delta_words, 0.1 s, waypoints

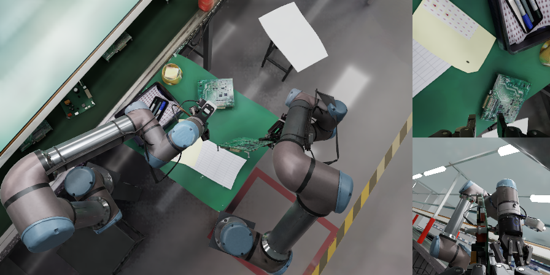R 221 1218 251, -94 -29 -20, -7 -41 91, 5. L -3 1235 334, 19 90 39, -39 -30 87, 28. Camera 1467, 1 98 21, 100 -1 0

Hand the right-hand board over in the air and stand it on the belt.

R near 1 tipaway 0 close 4 L right 64 up 65 near 82 tipaway 7 cw 13 tipright 4
